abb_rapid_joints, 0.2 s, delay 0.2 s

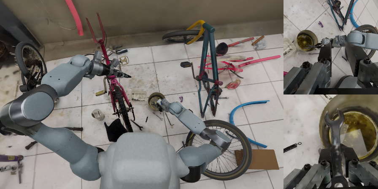R joints -38 44 -29 91 34 -40 -14, 432 -142 123, 28 36 -89, 78 -63 -1, 14. L joints -88 -64 145 -97 -140 25 52, 487 84 620, 11 -76 -64, -57 -58 58, 22. Camera 63 -2 1463, 34 0 -94, 2 -100 0
T_ROB_R: MoveAbsJ [-38.3,43.6,-29.2,90.8,33.7,-40.2,-14.0], vmax, fine, tool0;
T_ROB_R: g_MoveTo 13.8;
T_ROB_L: MoveAbsJ [-87.9,-64.2,144.9,-97.2,-139.8,25.0,51.7], vmax, fine, tool0;
T_ROB_L: g_MoveTo 21.5;

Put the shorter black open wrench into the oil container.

T_ROB_R: MoveAbsJ [-27.4,50.4,-36.9,75.1,30.0,-36.0,-22.8], vmax, fine, tool0;
T_ROB_R: g_MoveTo 0.0;
T_ROB_L: g_MoveTo 21.7;
